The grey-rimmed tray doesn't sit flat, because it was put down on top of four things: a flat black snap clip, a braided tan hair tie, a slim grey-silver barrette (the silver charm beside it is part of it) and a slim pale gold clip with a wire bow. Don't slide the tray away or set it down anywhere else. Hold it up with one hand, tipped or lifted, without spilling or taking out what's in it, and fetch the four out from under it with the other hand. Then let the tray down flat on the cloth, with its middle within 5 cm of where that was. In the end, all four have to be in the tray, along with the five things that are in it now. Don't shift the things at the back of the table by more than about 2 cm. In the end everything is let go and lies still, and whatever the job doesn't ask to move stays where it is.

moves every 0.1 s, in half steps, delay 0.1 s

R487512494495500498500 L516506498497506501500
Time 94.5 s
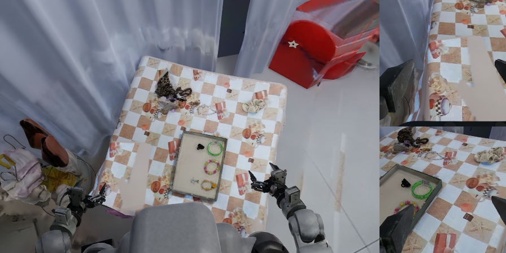C568 R565799322469556577593502535089e597738176 L405800310517557581598501479088e420762164

R474524489491498496500 L529512498497514503500
R453532484487496494500 L548518495494522504492e446470498
R443542480484496493500 L557524494491524505492e432466501
R442534483487494494500e545494537 L551522494491522505494
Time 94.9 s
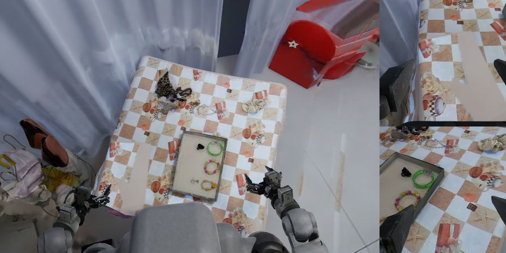C568 R560805319472563572594501535089e599738178 L411802309524560577595502469085e414760164

R444534484487494494500e554492547 L553520495492522503493
R441542474484494493500 L557522494492524503494
R439540475483494495500 L557520494494524504500
R437540479483494495500e544530569 L560522493491526505493e429478528
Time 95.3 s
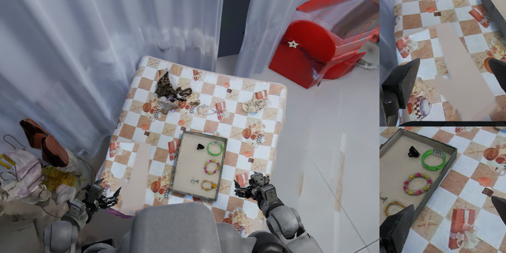C568 R550814315474573564593500537089e607740187 L422807308533565569589503454077e403756167

R436540483484494493500e548532584 L564524493491528505494e417478540
R443536481485492494500 L554520495493524506500
R453524488490494498500 L555522494491524505494
R464522488493496497500 L563524495491528505495
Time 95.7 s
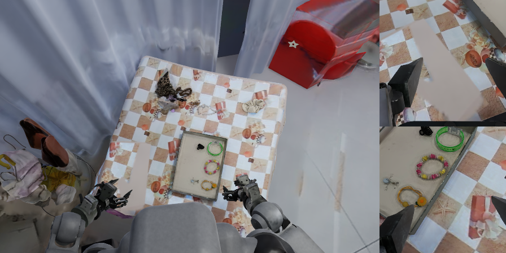C568 R540821312476580555592500539089e615745201 L433811307542570558579503439070e389753175

R475518491495496496500e532500566 L552520496494522504500
R486508496e531486555 L553522495492522503493e434488567
L562526492491528505494e423486591
L548522495493524506495
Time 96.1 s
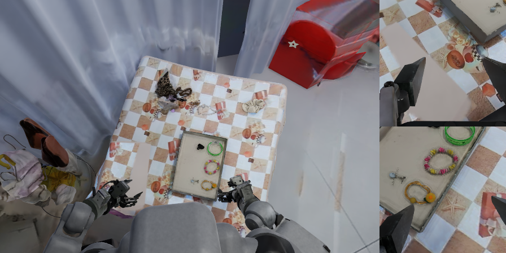C568 R536824310477582552591500541089e621745212 L445815306549574546567502426064e377753187

Re524476539 L550520496493522506493
Re530466550 L561524496494526508494
L553518495498522505500e467506581
L554520495498524505493e468502589
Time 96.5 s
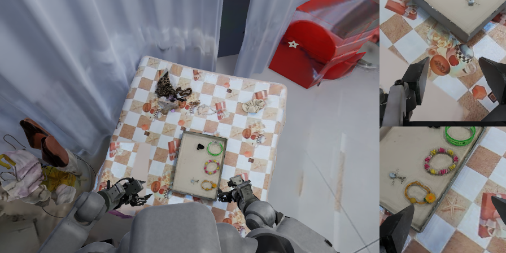C568 R536824311477582552591500541089e624741218 L456820305552578534553501415056e368754205

Re524468550 L560526493497528512494
Re530458566 L550520496499524508500
R503502497 L546526494499526513493
L560528493497528512494e475446677
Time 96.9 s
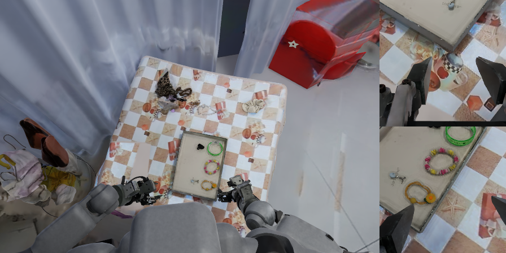C568 R536824311477582552591500541089e627737224 L467823304553581524539502408050e361751226

Re518468549 L545526496499526513500e485442664
Re520462559 L548532495500530515493e505440679
L556534496499532517494e529444687
L545528498501526513500e534458646
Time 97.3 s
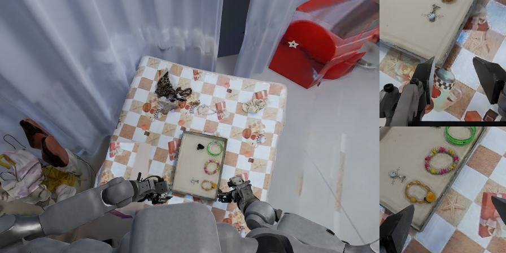C568 R536824310477582552591500541089e629733229 L479828302552585514522502403043e360743255

Re509480534 L539526502503524514494
Re511476540 L549528497499526513494
L546520500500524509500
L534520502500518509494
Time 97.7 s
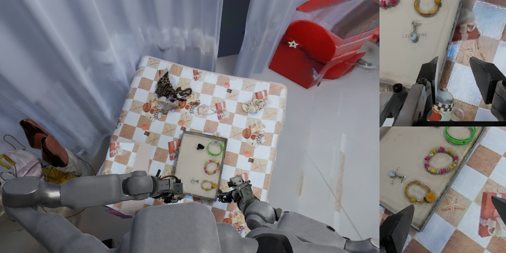C568 R536824310477582552591500541089e630731233 L489833301546589505503504400036e371737282

L532518497499516508495e557476575
Re505486524 L530516502499516506500
Re504486526 L522514505499512506500
L519512502500508504500
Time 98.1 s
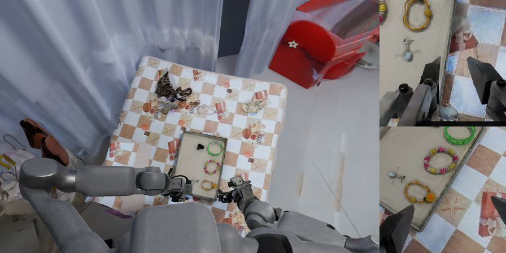C568 R536824310477582552591500541089e631730234 L496836301542591499492503400031e381733296

L511506500e530466535
L506506501499504502500e532456538
L504506506502506505500
L507506503501506503500
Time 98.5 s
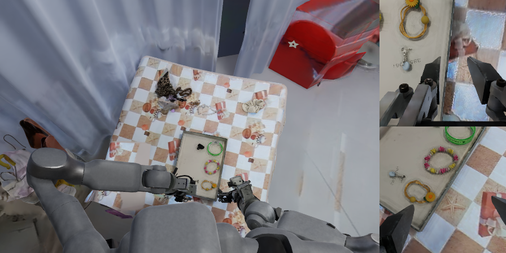C568 R536824310477582552591500541089e631729236 L499837301541591497487502401031e387729302

L509506500499506502500e531470529
Re502494516 L508506501e538460532
Re502492516 L507506505503504503500
L503506503
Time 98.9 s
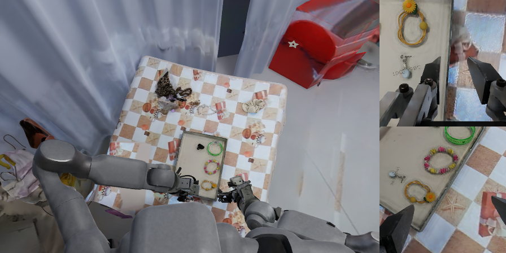C568 R536824310477582552591500541089e631728237 L501838300539592495484502401031e393724307

Le518480514
Le515478511
L497500503
hold
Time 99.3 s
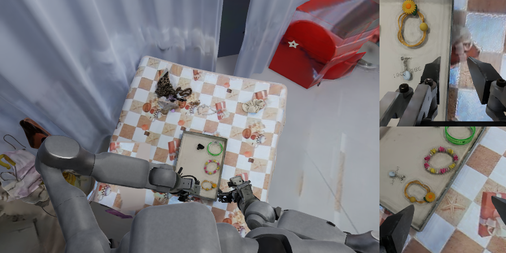C568 R536824310477582552591500541089e631728237 L502838300539592496483502401031e396721309

hold
hold
hold
L498516505497504501500
L495532511497508501500
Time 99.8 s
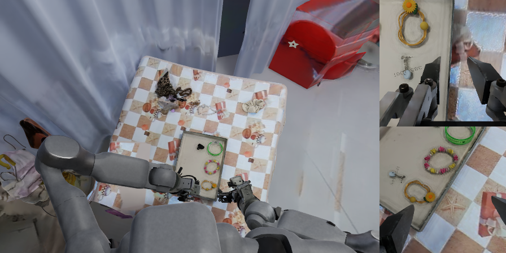C568 R536824310477582552591500541089e631728238 L502839300539592495483502402031e397721310

L494546515e530496515
L495552507e530504515
L494542504
L495532502
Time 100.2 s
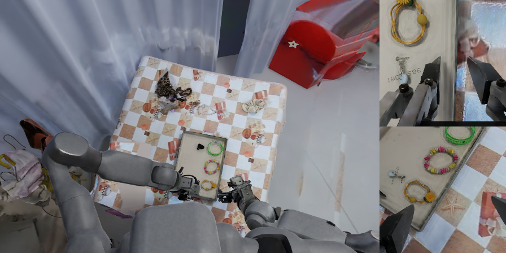C568 R536824310477582552591500541089e631728238 L501847302538592493480501402031e401722312

L499516502500500500469
L500506500500500500469
L498502499500500500479
hold
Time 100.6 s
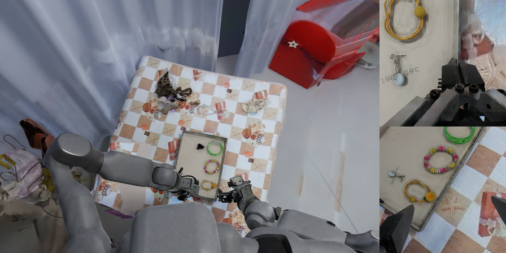C568 R536824310477582552591500541089e631728238 L501850302538592493480501402003e402723312

Le507492505
Le507492505
hold
L501482503
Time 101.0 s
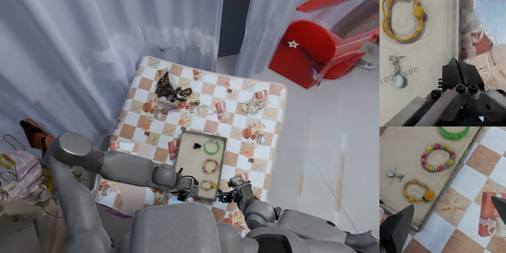C568 R536824310477582552591500541089e631728238 L501850302538592493480501402003e402722313

L502466501
L494450504499500497498
L483444504497502497498
L459462513
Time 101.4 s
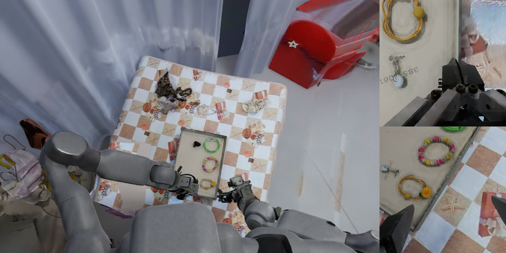C568 R536824310477582552591500541089e631728238 L499843303539592493480501402003e400718312

L442480518e461452479
L444494513e472462484
L445496515
L438498517
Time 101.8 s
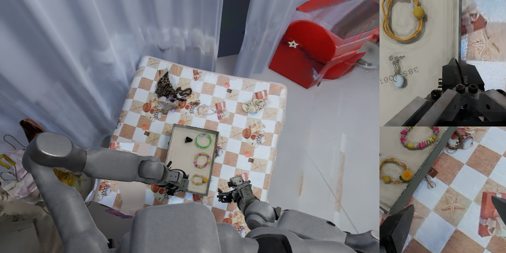C568 R536824310477582552591500541089e631728238 L490839306539592492479501402003e392710308

L435502520
L436502522
L433500523e453490462
L435500524e455494463
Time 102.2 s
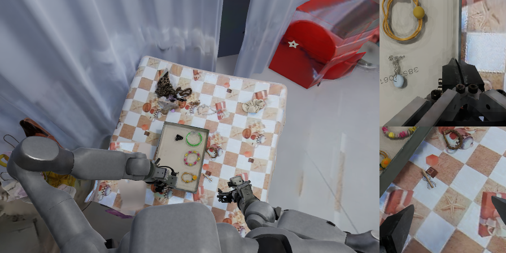C568 R536824310477582552591500541089e631728238 L477839309539592492478501402003e385706302

L439500524
L436498522
L436500522
L446500520
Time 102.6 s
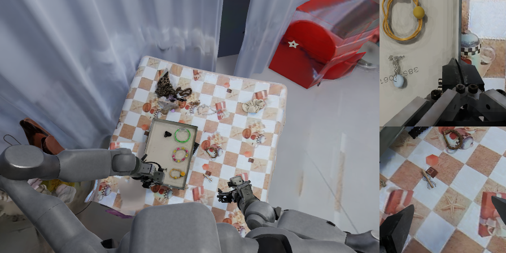C568 R536824310477582552591500541089e631728238 L464839313539592492479501402003e378705295

L455500518e475502472
L461500515e476504474
L473498512
L479498508
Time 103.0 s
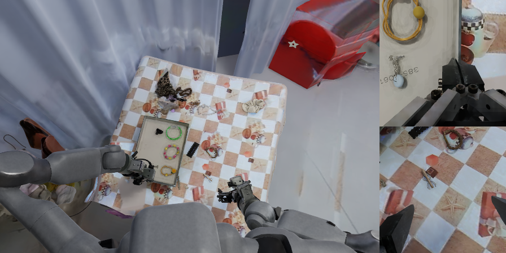C568 R536824310477582552591500541089e631728238 L456839316539592492479501402003e373704290

L486500507
L487500505
L488498503
L485500504
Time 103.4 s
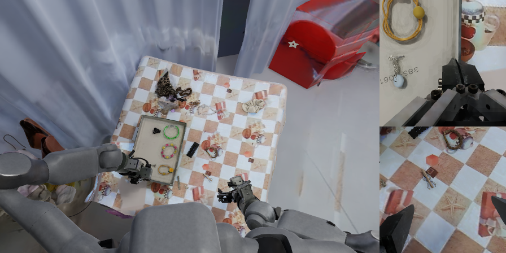C568 R536824310477582552591500541089e631728238 L453839317539592492479501402003e372704289

L489500506
L487498505
L487498505
L489500504
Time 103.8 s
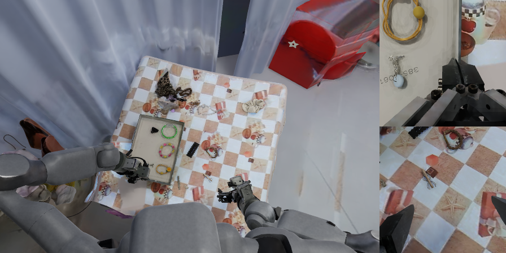C568 R536824310477582552591500541089e631728238 L450839318539592492479501402003e371704288

L495500502
hold
hold
hold
hold
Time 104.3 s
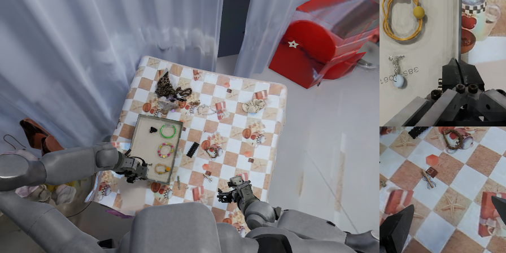C568 R536824310477582552591500541089e631729237 L449839318539592492479501402003e371703288

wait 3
R485508504498502499500 L492500503
R468514508496502498500 L484500506498500499498
R444520517495504502489 L479500508497498501498
R434524521496504500489e442638503 L477500507
